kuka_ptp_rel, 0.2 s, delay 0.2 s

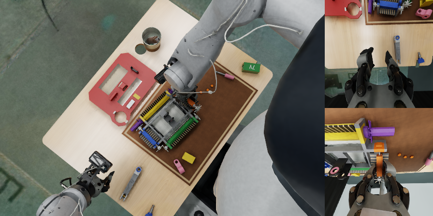R joints 2 -83 -64 -81 89 26 11, 279 -128 68, -18 3 -98, -15 -99 0, 16. L joints 1 -52 64 -70 43 -22 30, 349 260 123, -1 -57 -82, -100 0 0, 30. Camera 224 105 1109, 10 -14 -98, -80 -60 0

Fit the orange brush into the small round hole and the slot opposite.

R: PTP_REL {A1 0.01, A2 -0.08, A3 -0.04, A4 -0.12, A5 0.03, A6 0.03, A7 -0.14}
R: GRIP(0.0)
L: GRIP(30.4)
